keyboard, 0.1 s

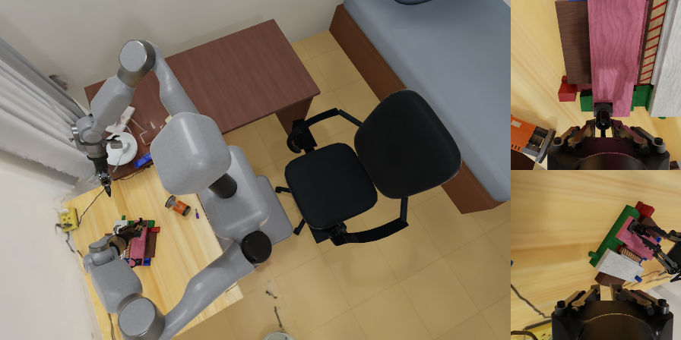R -634 1056 230, -5 72 -70, 57 -55 -61, 14. L -517 1143 116, 1 87 50, -100 1 0, 21. Camera 1188, 0 95 31, 100 0 0

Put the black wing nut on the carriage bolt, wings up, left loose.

R> x1 L> e6 x21
